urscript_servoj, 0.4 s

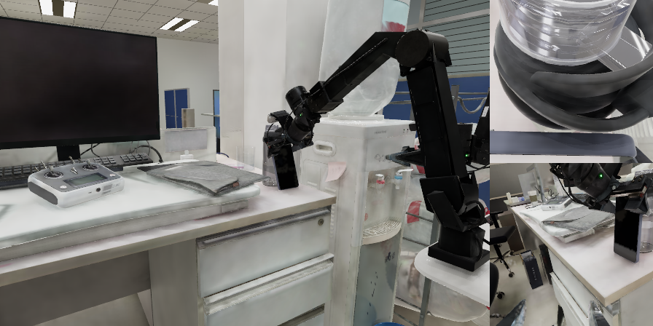R joints 56 110 32 77 -5 10, 246 89 126, 49 87 -2, 85 -49 -19, 47. L joints -3 105 74 -6 3 -5, 513 262 114, 73 -10 -67, -4 -99 11, 87. Camera -187 859 278, 82 -54 -21, -55 -84 0
servoj([0.9822, 1.9164, 0.5649, 1.3420, -0.0848, 0.1666]) # right
rq_move(118) # right
servoj([-0.0606, 1.8380, 1.2886, -0.1127, 0.0590, -0.0815]) # left
rq_move(3) # left

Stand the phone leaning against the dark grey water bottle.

rq_move(115) # right
servoj([-0.0529, 1.6039, 1.1613, -0.2070, 0.0603, -0.0814]) # left
rq_move(0) # left
